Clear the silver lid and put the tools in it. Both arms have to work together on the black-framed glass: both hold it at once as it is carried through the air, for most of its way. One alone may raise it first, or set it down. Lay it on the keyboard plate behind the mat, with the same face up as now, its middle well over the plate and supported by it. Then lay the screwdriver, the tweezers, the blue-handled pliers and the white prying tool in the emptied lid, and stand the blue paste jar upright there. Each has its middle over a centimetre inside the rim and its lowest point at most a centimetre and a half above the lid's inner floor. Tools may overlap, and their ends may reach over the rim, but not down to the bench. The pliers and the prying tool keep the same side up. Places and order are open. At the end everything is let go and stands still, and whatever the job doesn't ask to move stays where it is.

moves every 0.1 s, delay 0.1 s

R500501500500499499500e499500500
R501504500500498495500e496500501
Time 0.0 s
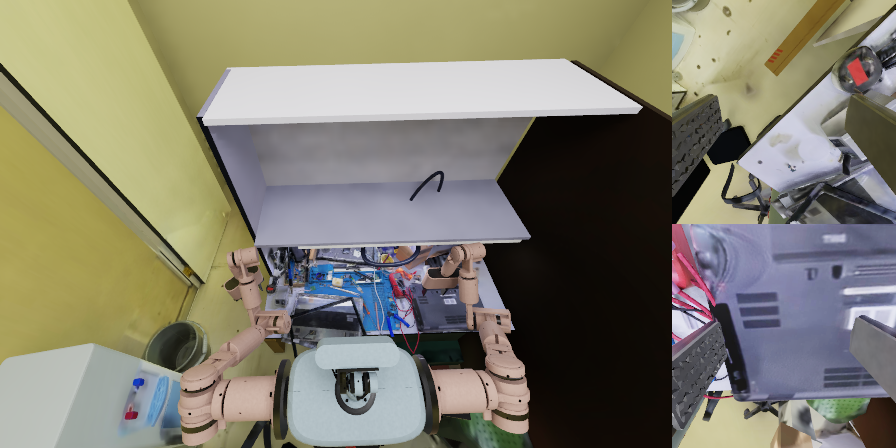C551 R608784375500600497600500503082e628750333 L397782372496600501571502571081e422750330

R501505501500495491500e493500503
R501505503501492487500e490499504
R502503505502491483500e487498505
R502500507503489479500e485497506
R502495511504487477500e484496507
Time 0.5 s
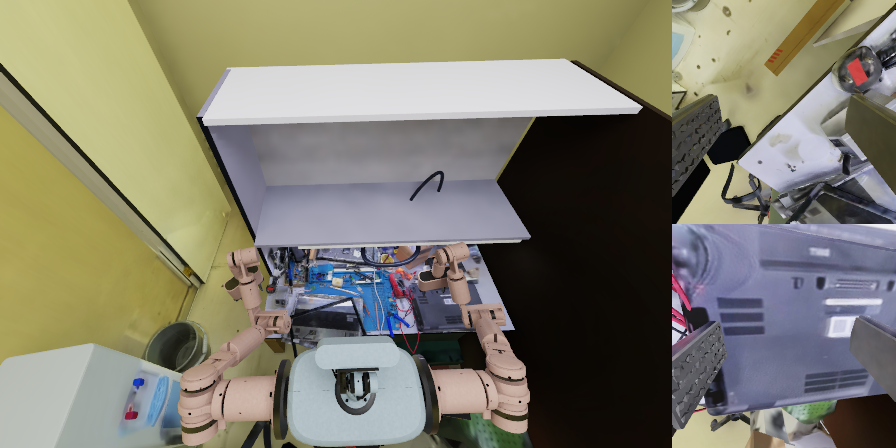C551 R609786377523597501596477514082e624749334 L396782372496600501571502571081e422750330

R502488515507486475500e483495508
R500480518509485474500e483495508
R497473521511485474500e483494508
R494468522513485475500e485493508
R490463522514485476500e486492508
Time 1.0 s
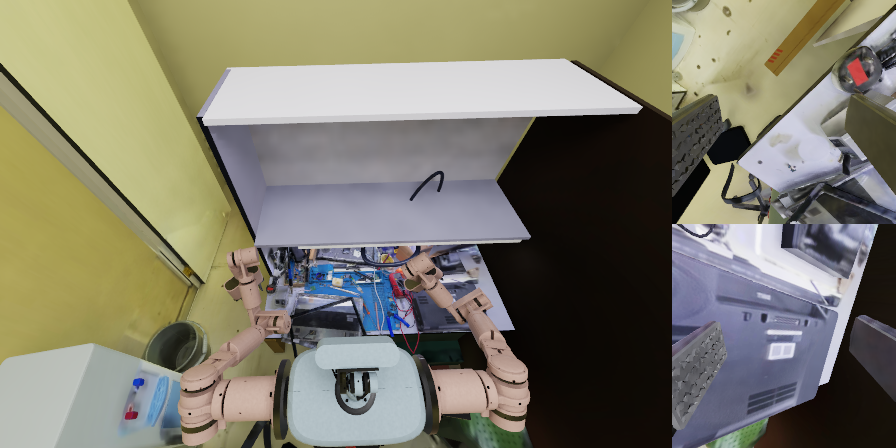C551 R609776386560575527570434528082e615746338 L396782372496600501571502571081e422750330

R487460520514486478500e487492507
R484459518514487480500e488492507
R483463514513489484500e490493506
R484469510511490487500e492494504
R487476507508492490500e495496503
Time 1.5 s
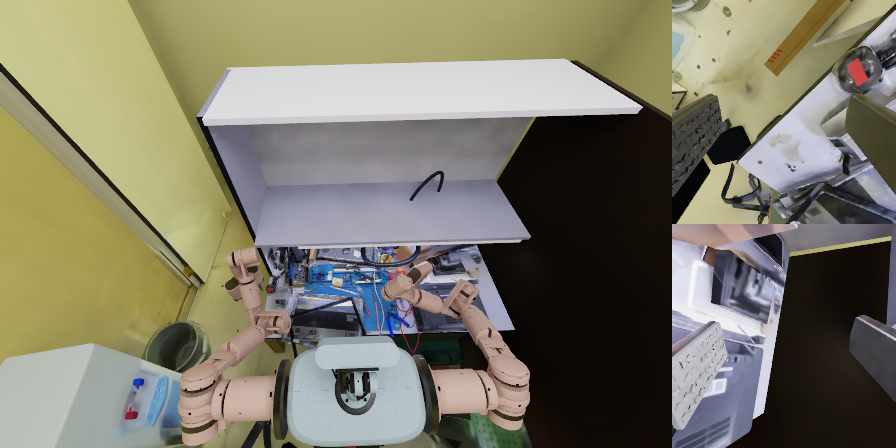C551 R602756394572541557536409520082e609742342 L396782372496600501571502571081e422750330

R492486504505496494500e497498502
R496494501502498498500e498500500
hold
hold
hold
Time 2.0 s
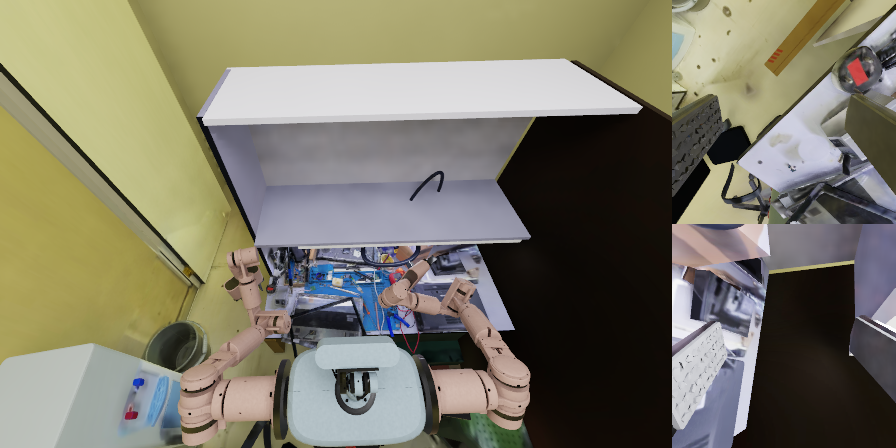C551 R599750395571532563529406516082e608740343 L396782372496600501571502571081e422750330

hold
R497502501501498499500e499503498
R487507502501494497500e498507495
R474514502501488494500e496512491
R458522501502481493500e495518486
R443529496502475492500e494522482
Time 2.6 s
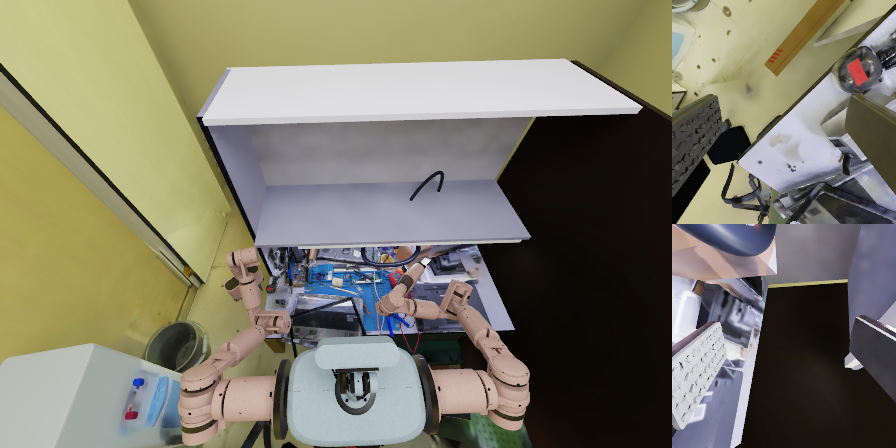C551 R592754396564527572521404517082e607744340 L396782372496600501571502571081e422750330

R430534487502470492500e494524479
R417538475502465493500e493525476
R406541460501462495500e492525474
R403540443500461497500e491524474
R402538427499460499500e491522473
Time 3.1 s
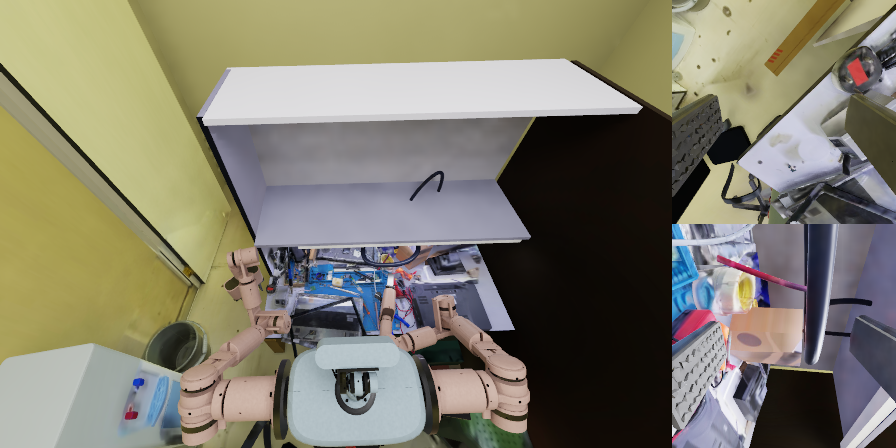C551 R551772383514517597499402518082e604756329 L396782372496600501571502571081e422750330

R409534414497461501500e492520474
R420527407497463503500e492518476
R435519410497468504500e493514479
R450512418497474504500e493512482
R466507436497481503500e495508487
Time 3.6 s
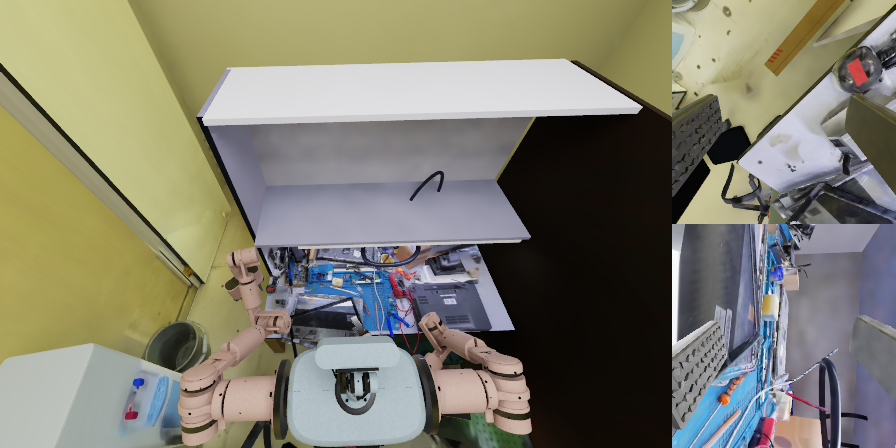C551 R511786338452520585491402518082e601765317 L396782372496600501571502571081e422750330

R481503460498488502500e497505492
R492501484499495501500e499502497
R498500496
hold
hold
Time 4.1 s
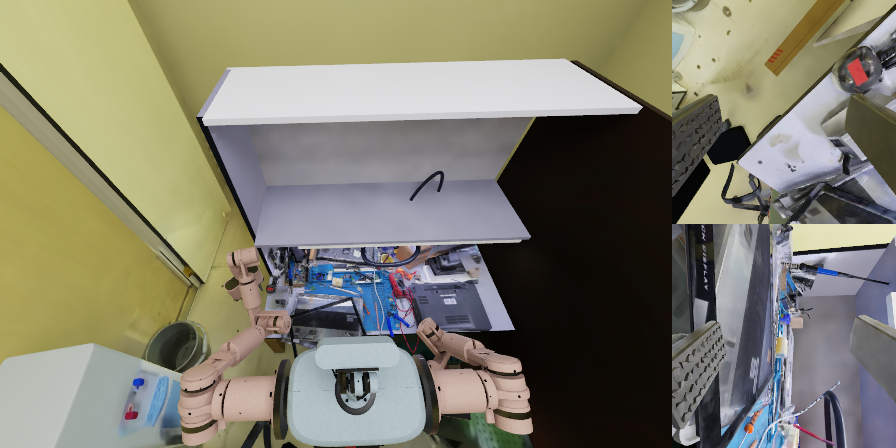C551 R505788324440521577490402518082e599767314 L396782372496600501571502571081e422751329

hold
L495502497499499502500e498502498
L481508490497497507500e493509494
L463514480495495513500e485517487
L446517469493492520500e478525479
L433516458492491526500e472530471
L425511450491493532500e466533462
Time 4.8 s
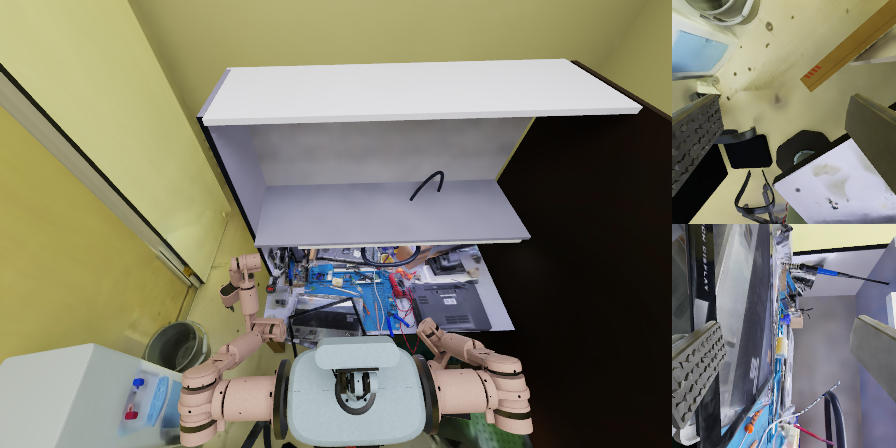C551 R505788324440521577490402518082e599767314 L379788362474596491561523576081e415758322

L423502446490494536500e462532456
L426491446490497538500e460529451
L433480448490501539500e459525446
L444471453491504539500e459519443
L458467461492508538500e459513442
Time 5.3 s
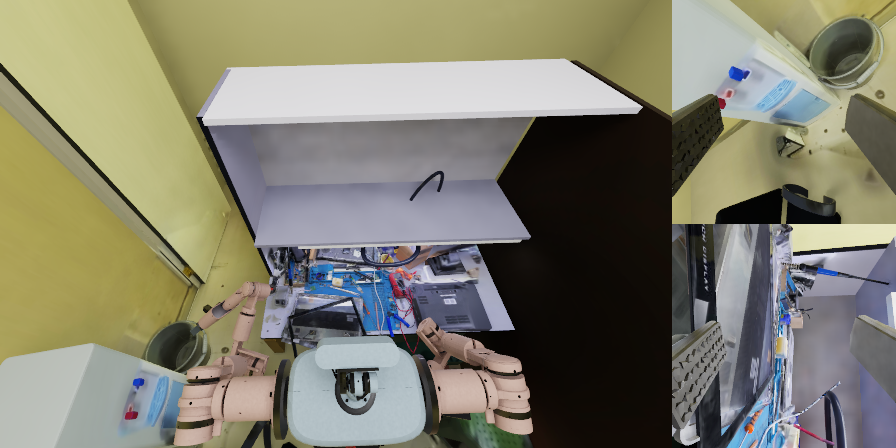C551 R505788324440521577490402519082e599767314 L346785337426562475529563572081e399772301

L471464471492512535500e461507443
L484466478493514531500e465502447
L495471484494516527500e468497451
L503477489494516522500e473495457
L506482492496514516500e478493467
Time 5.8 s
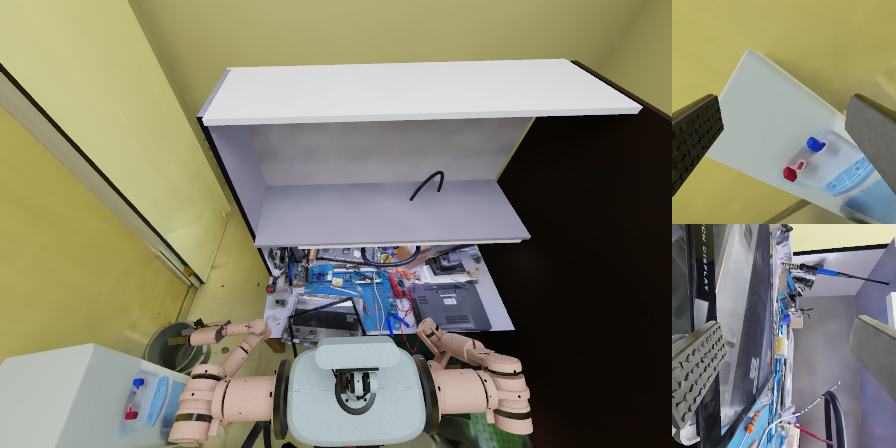C551 R505788324440521577490402519082e599767314 L333766322400501493497581559081e380775271

L507487494497511511500e483494476
L505494496498507507500e491496485
L502498499499503503500e497498494
hold
hold
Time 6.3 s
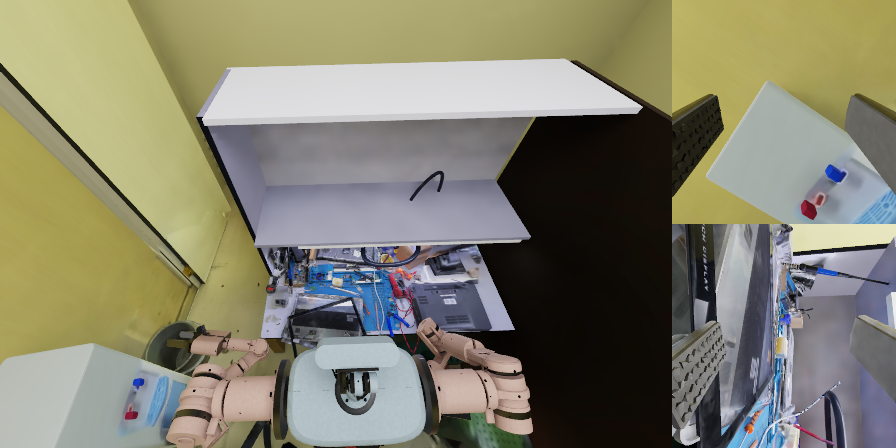C551 R505788324440521577490402519082e599767314 L336761320401487507493582557081e374773261

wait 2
L504501503499502501500e502501498
L514504509496508505500e505502489
L531510516492516510500e508502478
L551518521488524514500e512502467
L574529522485532515500e515500459
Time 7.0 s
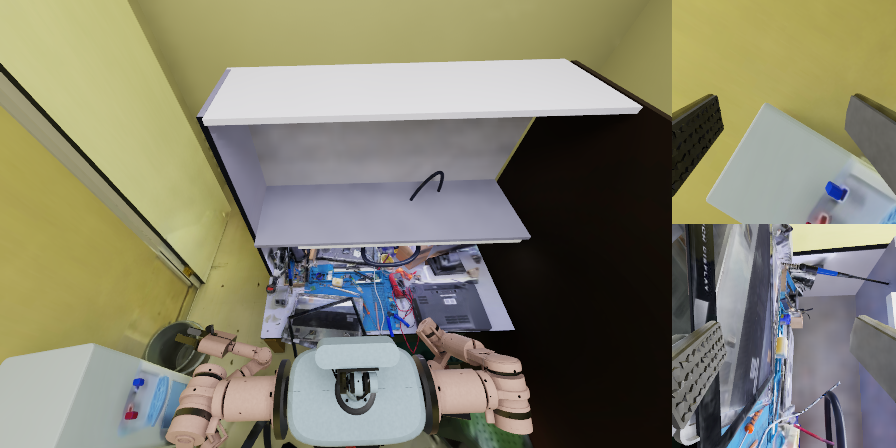C551 R505788324440521577490402519082e599767314 L345763326406477525493586551081e376773255

L598542516482538514500e517497453
L619552502480542513500e519494450
L635559482479544511500e519490449
L644561459479544508500e520487451
L636554442481540504500e518486457
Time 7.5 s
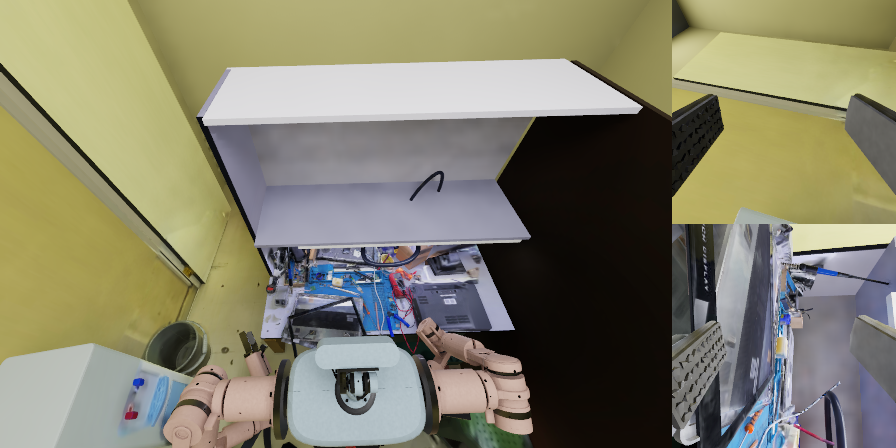C551 R505788324440521577490402519082e599767314 L404788329456480588499598522081e385770232

L618542434484534502500e515486464
L591529439488527501500e512487472
L553515460493516500500e506491483
L520505483497506500500e502497493
L503501496
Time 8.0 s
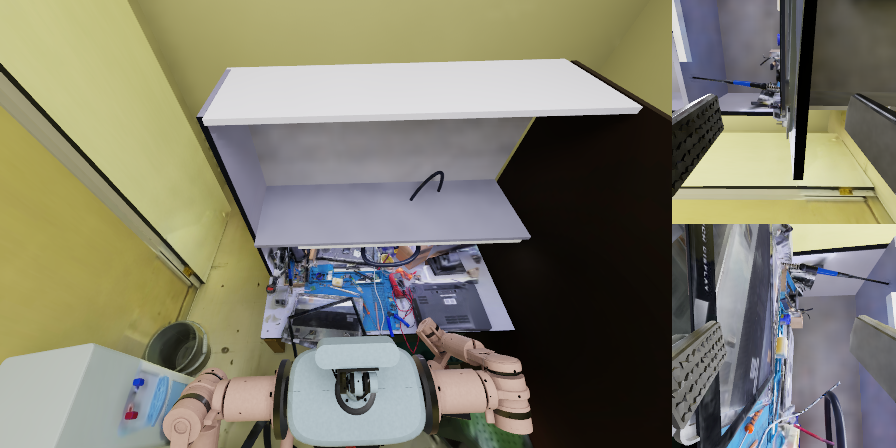C551 R505788324440521577490402519082e599767314 L452804305504501600502600499081e392765217

hold
hold
hold
L501499506500500500460
L501499512500500500460
L500499513500500500467
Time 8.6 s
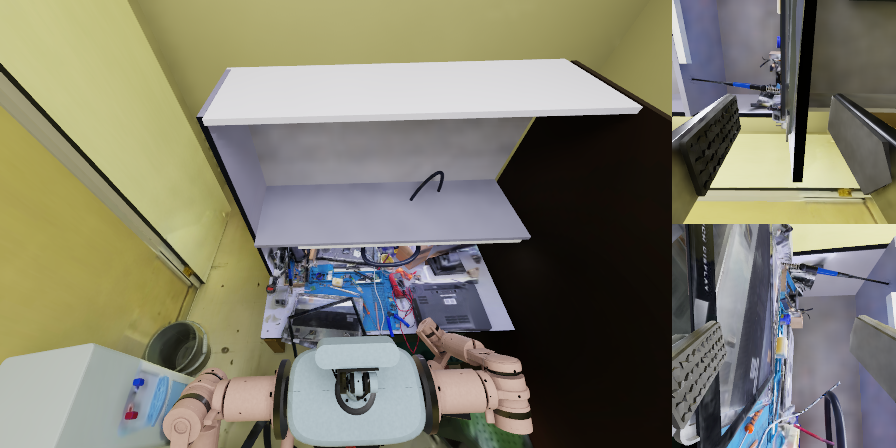C551 R505788324440521577490402519082e599767314 L452804306504501600502600499052e392765217

L500499513500500500478e505497493
L501499514500500499490e506496492
L500501512
L501500512
L501500514
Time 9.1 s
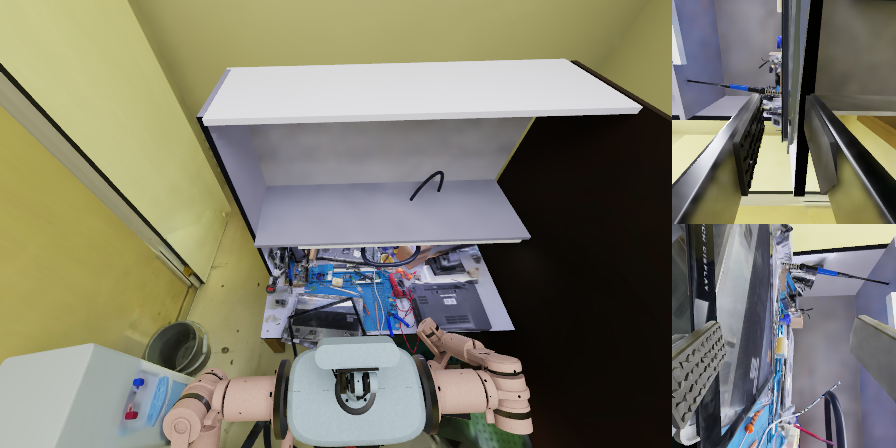C551 R505788324440521577490402519082e599767314 L453804312504501600503600499025e393764217

L500500512
L500500506500500500475
L500500502500500500475e503499497
hold
hold
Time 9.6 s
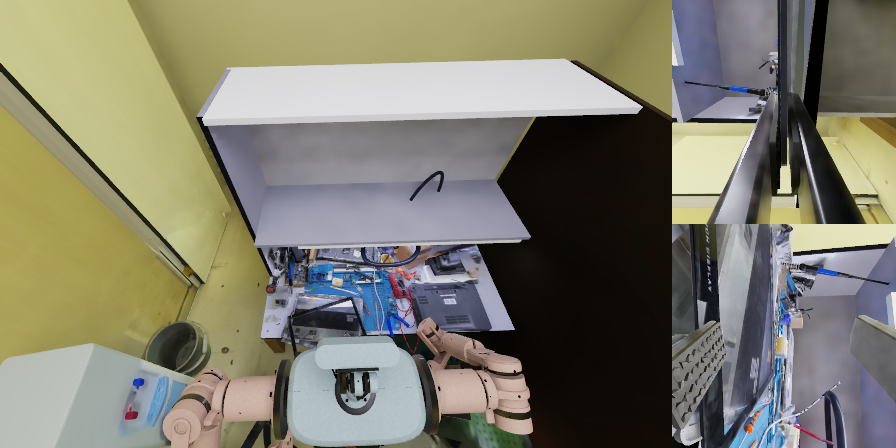C551 R505788324440521577490402519082e599767314 L453804317504501600502600499003e393765218

hold
hold
L503495501498498499498
L506490501496496499498
L506491501496496499498
L506490501496496498498
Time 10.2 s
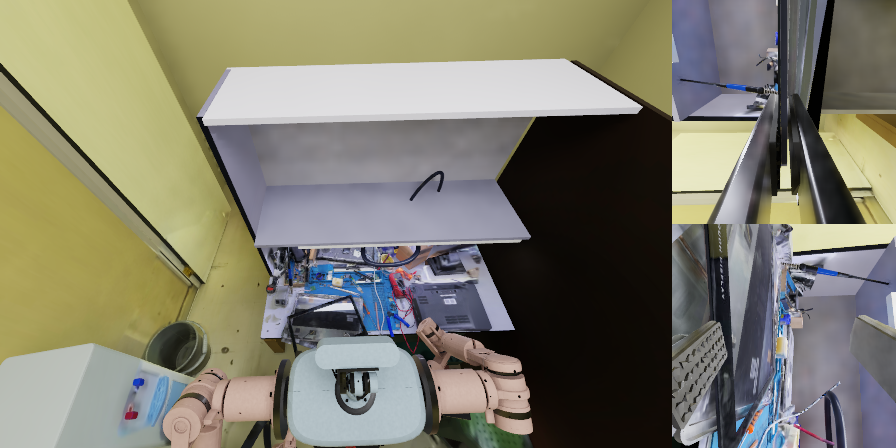C551 R505788324440521577490402519082e599767314 L454802317501505600503600495003e396764215

L507489502495496498498
L506490501496497498498
L506490501496496498498e518490484
L507489502496496499498e523488482
L506490502497496499498
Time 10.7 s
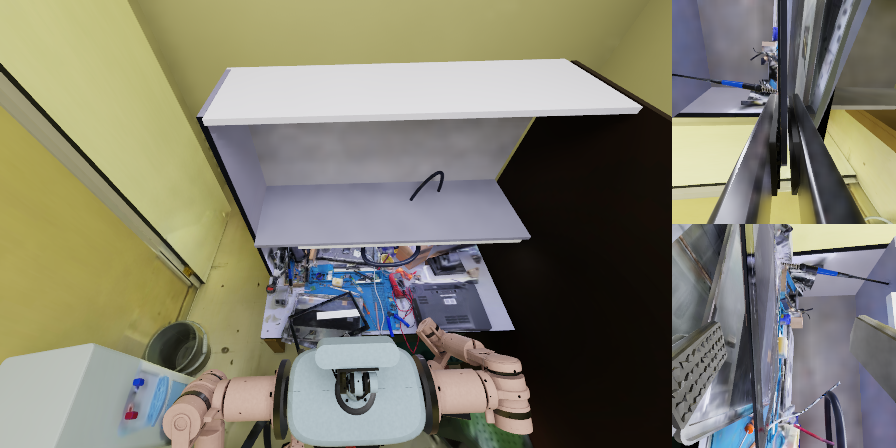C551 R505788324440521577490402519082e599767314 L457797318494513599506599488003e404760209

L505490502496496498498
L506488503495496498498
L506490502496497498498
L503495500
hold
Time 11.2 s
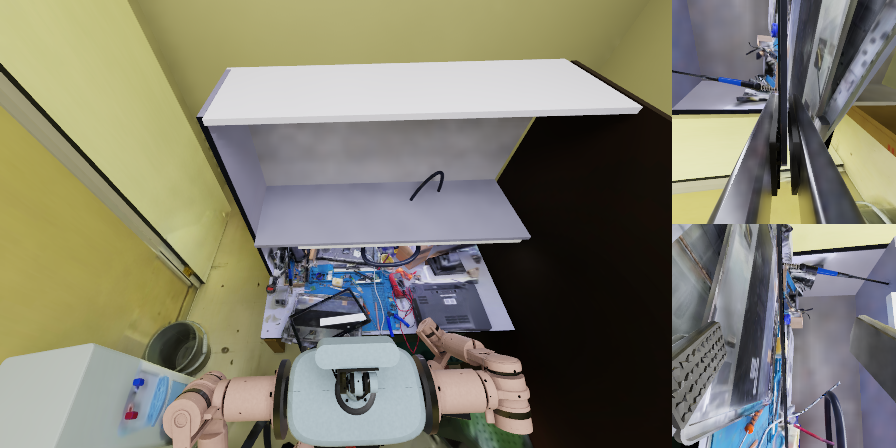C551 R505788324440521577490402519082e599767314 L460792319489520597510598481003e413756203

hold
hold
hold
R497502504500500500460
R494503509500500500460
R493503510500500500468
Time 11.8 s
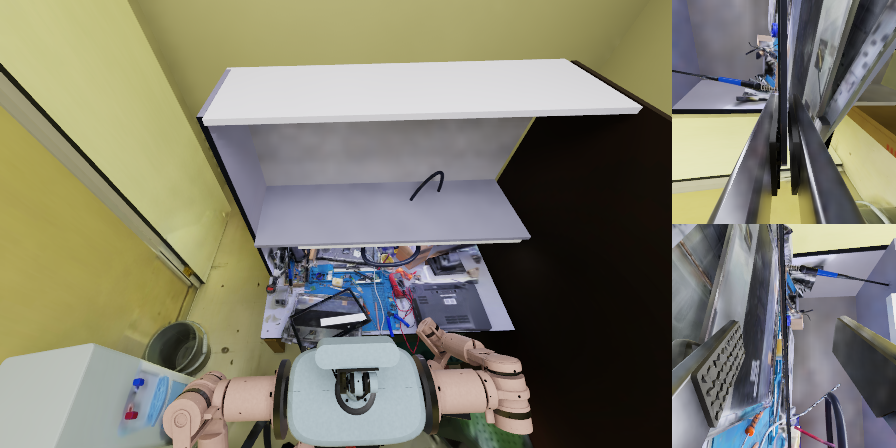C551 R504788325439521577490402519052e599767314 L460792319489520597510598481003e413756203

R495502507501500500480
R496502506501500500492
R495502507
R495502507
R496502506
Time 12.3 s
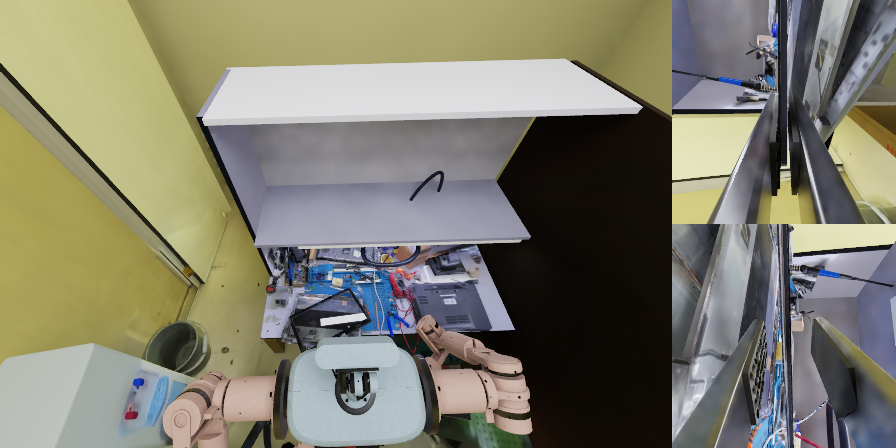C551 R501789328439520577490402518028e598766316 L460792319489520597510598481003e413755203

R496502505 Le505497497
R496501505 Le505497497
R497501505
R497501505e503502498
R497501504e503502497
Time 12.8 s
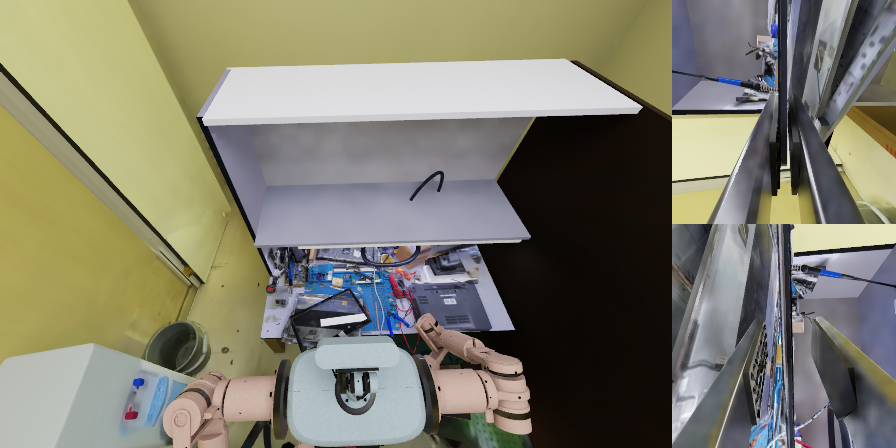C551 R499790331439520577491402518028e597765317 L461792319489520597510598481003e414755202

R498502503
R498502503
R498501503
R499501503
R499501503
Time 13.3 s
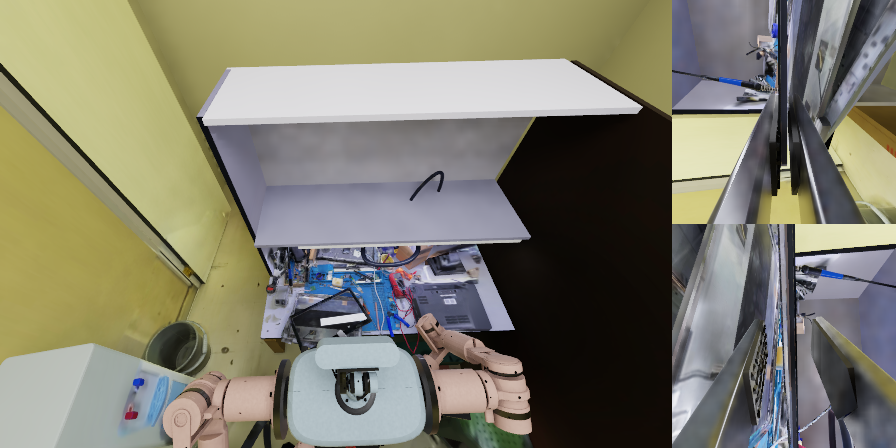C551 R497791332439520577490402518028e598765317 L460792319489520597510598481003e414755202

R499501502
hold
R500500501499500500473
R500500501500500500473
R500500501500500500495e502502497
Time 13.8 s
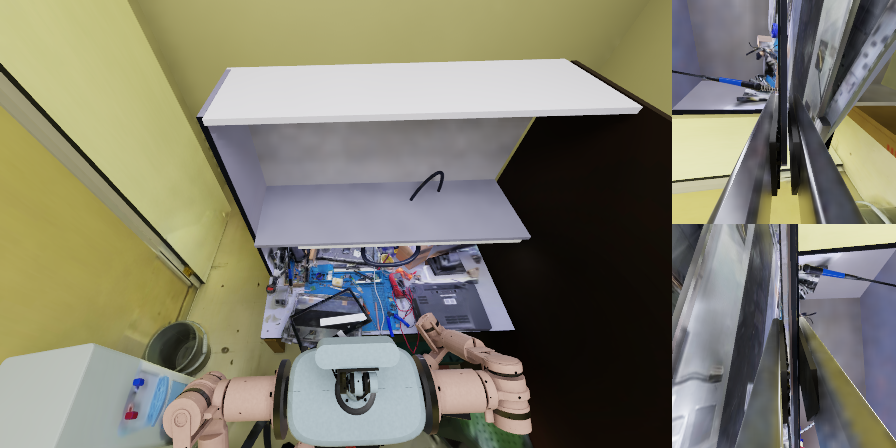C551 R497791333439520577490402518005e598765317 L460792319489520597510598481003e414755202

hold
hold
hold
R499496500 L500498501
R499492501 L500495500
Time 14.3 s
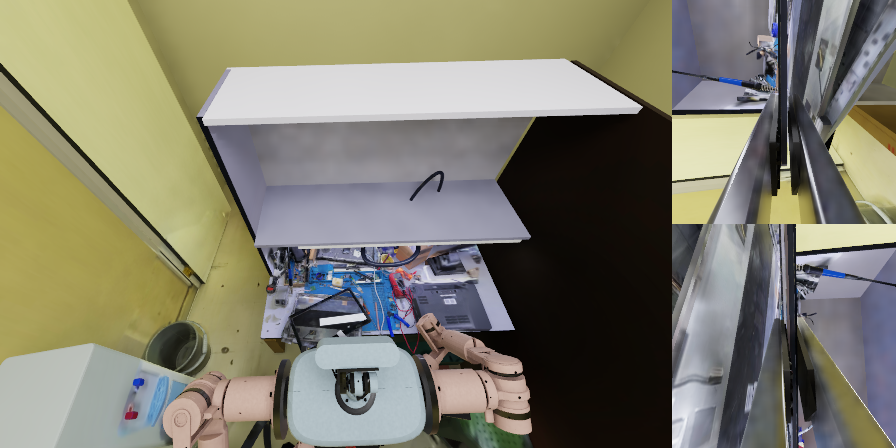C551 R497791333439521577490402519004e598765317 L460792319489520597510598481003e414755202

R500494501 L500496500
R500498500
hold
hold
R501498505500501499498 L501499506
R503496510 L502498512500501499498
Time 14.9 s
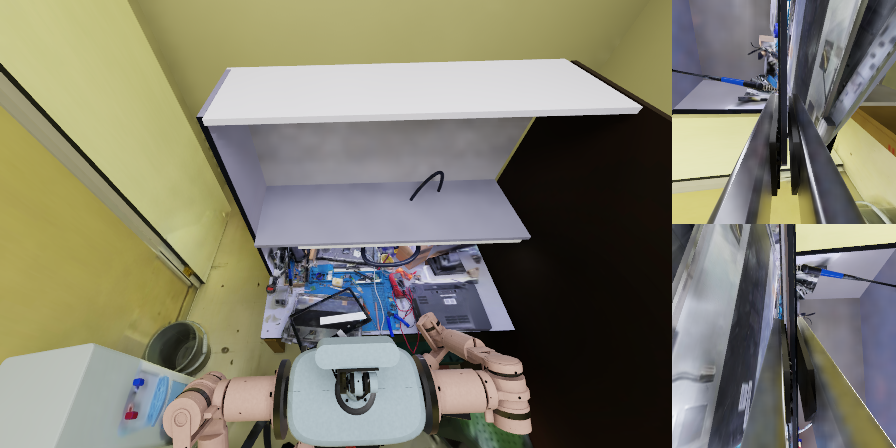C551 R497790334439521577490402519004e598765318 L460790319489520597511598481003e414754202

R503495513500501498498 L503498514499501498498
R503495513499502498498 L503498514499501498498
R501496507 L501499508
R502497507 L501499509500501499498
R502497511500501499498 L502498512
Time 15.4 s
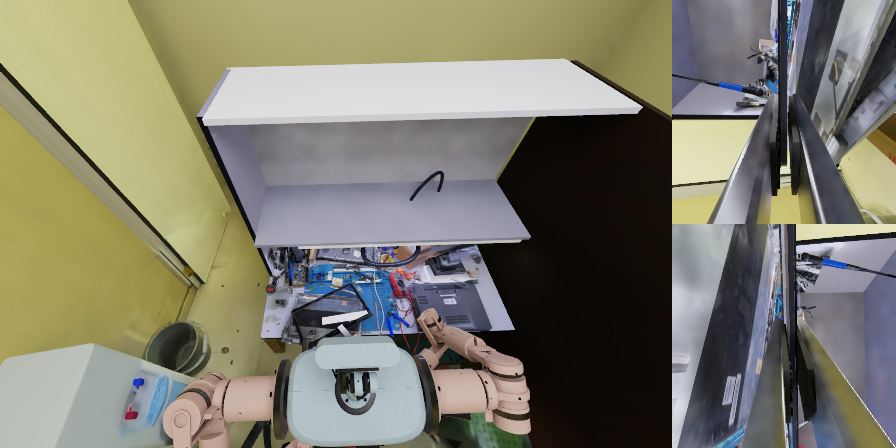C551 R498788339442523578487403520004e598763320 L462789325491521597513597480003e415756203

R502496513 L502498514500501499498
R502495512500501499498 L502498514500502499498
R503495512500502499498 L502497514
R502496512 L502497514500501499498
R502497512500501499498 L502498514500501499498e498509510
